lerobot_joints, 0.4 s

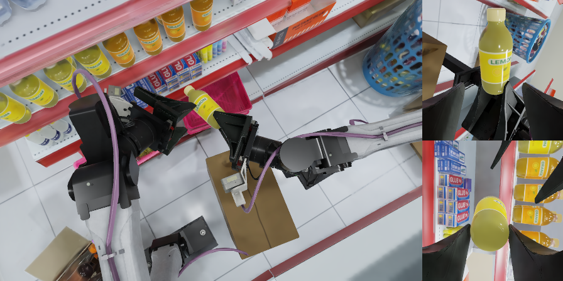R joints 74 61 35 13 32 -78, 209 13 678, 75 64 -17, 19 5 98, 44. L joints -14 71 73 -51 37 -56, 248 78 708, 37 -71 -60, 28 -53 80, 68. Camera 78 109 1229, 18 -11 -98, -50 -87 0
{"right_j1.pos": 73.7, "right_j2.pos": 61.0, "right_j3.pos": 35.4, "right_j4.pos": 13.5, "right_j5.pos": 32.1, "right_j6.pos": -78.5, "right_grip.pos": 51, "left_j1.pos": -14.0, "left_j2.pos": 70.7, "left_j3.pos": 72.9, "left_j4.pos": -50.6, "left_j5.pos": 36.8, "left_j6.pos": -56.4, "left_grip.pos": 78}

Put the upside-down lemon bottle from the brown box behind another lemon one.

{"right_j1.pos": 73.7, "right_j2.pos": 61.0, "right_j3.pos": 35.4, "right_j4.pos": 13.5, "right_j5.pos": 32.1, "right_j6.pos": -78.5, "right_grip.pos": 0, "left_j1.pos": -22.2, "left_j2.pos": 73.3, "left_j3.pos": 67.6, "left_j4.pos": -38.8, "left_j5.pos": 31.6, "left_j6.pos": -63.1, "left_grip.pos": 79}
